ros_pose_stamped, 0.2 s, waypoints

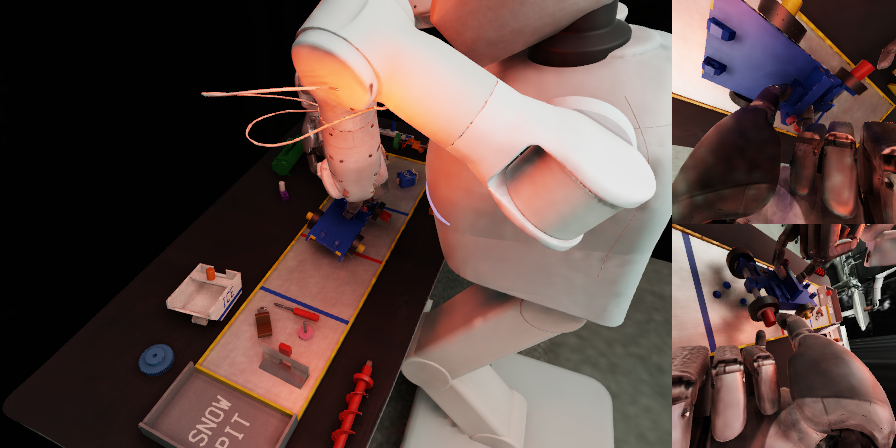R 431 -145 111, -72 54 -43, -31 30 90, 27, tips -52 -75 197, -49 -111 197, -28 -77 96, -8 -81 90, 9 -89 81. L 341 -45 99, 56 -13 -82, -25 -97 -2, 25, tips -52 76 194, -50 110 195, -29 79 95, -10 81 92, 9 87 82. Camera 94 682 765, 27 -68 -68, -93 -36 0
right_pose: {position: {x: 0.4306, y: -0.1450, z: 0.1113}, orientation: {x: 0.359, y: -0.766, z: -0.470, w: 0.253}}
right_gripper: {position: 0.0267}
right_thumb: {thumb_x: -0.0522, thumb_y: -0.0751, thumb_z: 0.1966}
right_index: {index_x: -0.0495, index_y: -0.1106, index_z: 0.1974}
right_middle: {middle_x: -0.0280, middle_y: -0.0766, middle_z: 0.0963}
right_ring: {ring_x: -0.0080, ring_y: -0.0812, ring_z: 0.0895}
right_little: {little_x: 0.0095, little_y: -0.0885, little_z: 0.0806}
left_pose: {position: {x: 0.3412, y: -0.0451, z: 0.0987}, orientation: {x: 0.946, y: -0.125, z: 0.299, w: 0.030}}
left_gripper: {position: 0.0250}
left_thumb: {thumb_x: -0.0521, thumb_y: 0.0758, thumb_z: 0.1945}
left_index: {index_x: -0.0505, index_y: 0.1097, index_z: 0.1945}
left_middle: {middle_x: -0.0287, middle_y: 0.0786, middle_z: 0.0952}
left_ring: {ring_x: -0.0098, ring_y: 0.0811, ring_z: 0.0916}
left_little: {little_x: 0.0087, little_y: 0.0875, little_z: 0.0817}

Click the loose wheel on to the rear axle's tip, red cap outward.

right_pose: {position: {x: 0.4332, y: -0.1763, z: 0.1465}, orientation: {x: 0.359, y: -0.767, z: -0.468, w: 0.252}}
right_gripper: {position: 0.0206}
right_thumb: {thumb_x: -0.0506, thumb_y: -0.0779, thumb_z: 0.1955}
right_index: {index_x: -0.0483, index_y: -0.1080, index_z: 0.1964}
left_pose: {position: {x: 0.3412, y: -0.0451, z: 0.0987}, orientation: {x: 0.946, y: -0.124, z: 0.298, w: 0.030}}
left_gripper: {position: 0.0000}
left_thumb: {thumb_x: -0.0519, thumb_y: 0.0757, thumb_z: 0.1946}
left_ring: {ring_x: -0.0098, ring_y: 0.0810, ring_z: 0.0916}
left_little: {little_x: 0.0086, little_y: 0.0875, little_z: 0.0816}
